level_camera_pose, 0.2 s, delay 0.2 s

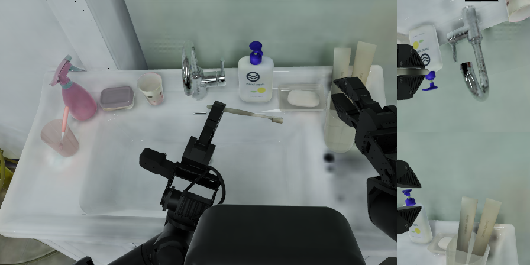R 211 628 469, -20 35 92, -4 93 -37, 29. L -47 690 490, 32 15 94, 28 -96 6, 10. Camera 879, -11 84 53, 99 13 0
R553657367480535592496593463029 L488673373532515594528404506010

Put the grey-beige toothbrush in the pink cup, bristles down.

R555656367481535592496593464030 L459668372530524592558418503000
